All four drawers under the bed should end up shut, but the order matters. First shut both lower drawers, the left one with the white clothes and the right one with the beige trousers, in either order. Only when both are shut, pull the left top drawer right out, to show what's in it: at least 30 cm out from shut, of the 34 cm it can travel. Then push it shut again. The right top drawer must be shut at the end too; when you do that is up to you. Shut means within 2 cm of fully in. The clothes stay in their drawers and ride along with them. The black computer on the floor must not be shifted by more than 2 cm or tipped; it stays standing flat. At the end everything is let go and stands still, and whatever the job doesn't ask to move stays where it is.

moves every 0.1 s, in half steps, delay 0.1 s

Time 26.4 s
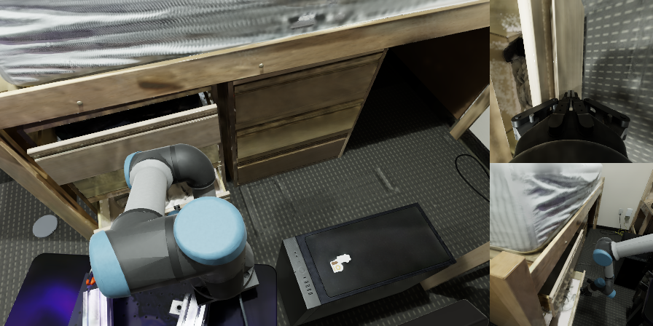C555 R421836406486588545527548416002

R464496607534500511499
R468496597529500511499
R470496589528500510499
R475496573518500505499
R480496564512500504499
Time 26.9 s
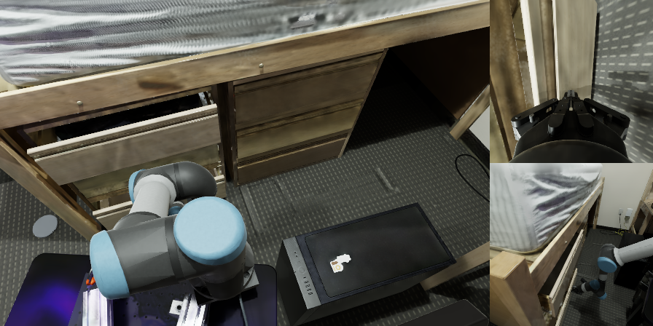C555 R414835428479573565522568430002

R484498550
R486498541
R490498528
R495498518
R497500508
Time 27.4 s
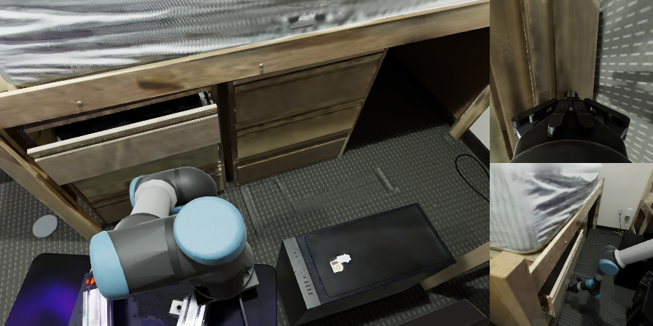C555 R411835437478571567522571433002

R499500504
hold
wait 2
R501490491498500499499
R505478482494500498499
R512450455486500495499
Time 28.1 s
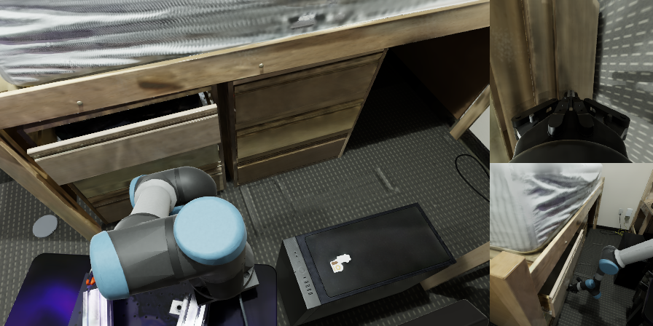C555 R411834437479571567522570432002

R518428437480500493499
R522400413472500490499
R521386405470500491499
R507368407470500491499
R490362417476500493499
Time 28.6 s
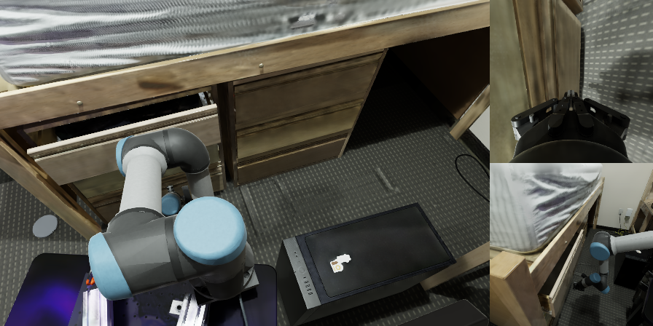C555 R415816419483584552525554420002

R467356435483500493499
R452356447488500496499
R438352459492498497514
R434352461492498497505
R433354463492500497511
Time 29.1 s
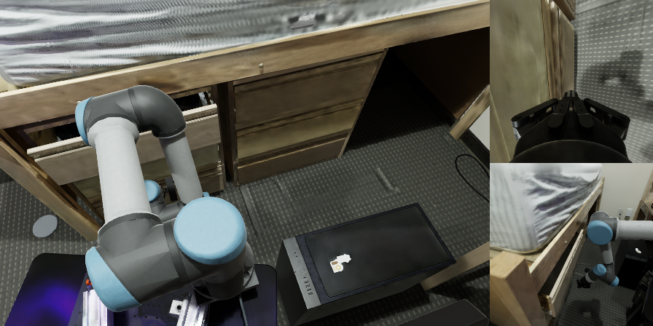C555 R407784405487590541528543414007

R433354463492500497500
R433354463494500498511
R433354463494500498506
R436352462496500499511
R436350465497500498506
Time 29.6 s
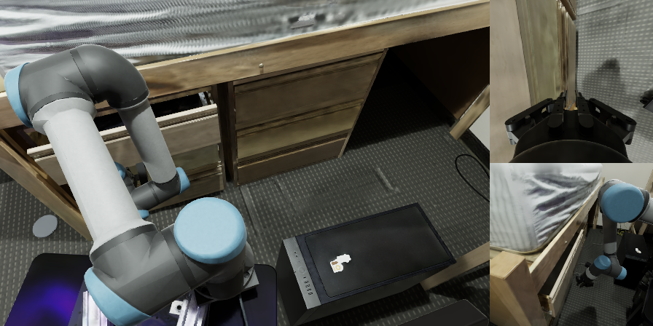C555 R392751396488593536528537412018

R445348471503500500513
R448346476508500503508
R458346483514500505519
R462348488518500505512
R464356502524500507526
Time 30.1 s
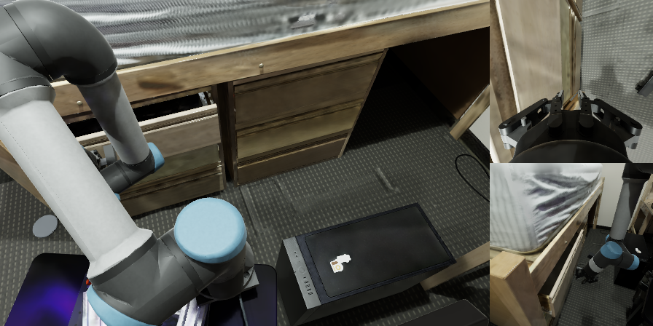C555 R380717391487591540528542414037

R462362512528500510516
R460416550535500513532
R461466580541500514520
R472506578536500511526
R483506556524500507514
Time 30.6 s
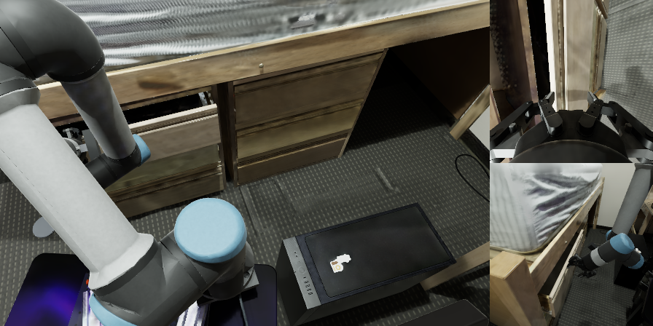C555 R371697400480576562523565427074

R494504525510500502509
R498504510
hold
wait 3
R498508506
R496516512
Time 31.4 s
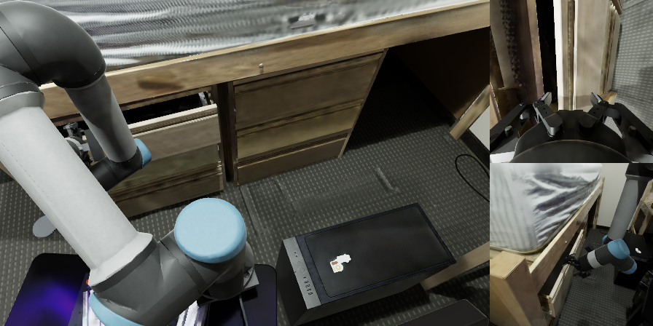C555 R370698406478571567522571433085

R490530528
R487540535
R490538525
R497532508
R506516485
